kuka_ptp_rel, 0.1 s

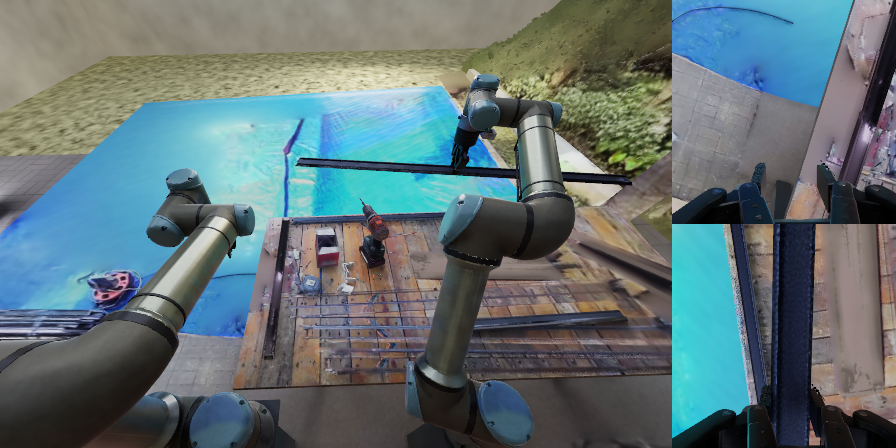R joints 71 -53 40 -78 -90 -99, 744 -417 330, 0 -1 -100, -99 15 0, 34. L joints 88 -94 110 -106 -90 161, 450 424 220, 0 1 -100, 30 -95 -1, 48. Camera -97 56 928, 69 -2 -72, -3 -100 -1

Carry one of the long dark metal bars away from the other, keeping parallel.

R: PTP_REL {A1 -0.26, A2 -0.62, A3 0.90, A4 -0.28, A5 0.00, A6 -0.31}
R: GRIP(0.2)
L: GRIP(48.0)
